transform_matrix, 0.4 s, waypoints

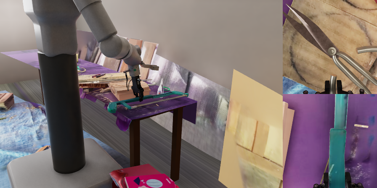R 361 -132 48, 17 -2 -98, -6 -100 1, 29. L 203 548 101, 22 -9 -97, 11 -99 12, 12. Camera -376 -1157 500, 56 76 -32, 81 -59 0
right matrix: 0.983 -0.058 0.172 0.361 -0.056 -0.998 -0.016 -0.132 0.173 0.006 -0.985 0.048; gripper: 0.029
left matrix: 0.969 0.110 0.220 0.203 0.133 -0.987 -0.091 0.548 0.207 0.118 -0.971 0.101; gripper: 0.012

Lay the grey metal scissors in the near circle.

right matrix: 0.983 -0.063 0.170 0.361 -0.062 -0.998 -0.015 -0.132 0.171 0.005 -0.985 0.040; gripper: 0.000
left matrix: 0.968 0.114 0.223 0.203 0.137 -0.986 -0.091 0.548 0.209 0.119 -0.971 0.091; gripper: 0.000
